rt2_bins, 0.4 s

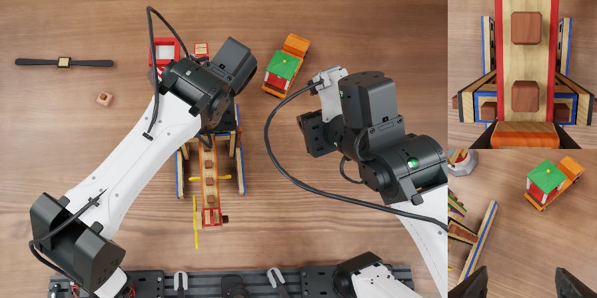R 289 -150 265, 60 21 -77, 32 -95 0, 49. L 311 46 203, 24 2 -97, 5 -100 -1, 31. Camera 27 25 885, 31 -2 -95, -3 -100 1

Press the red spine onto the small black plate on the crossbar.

0 128 128 128 128 128 128 121 127 128 128 128 128 128 255
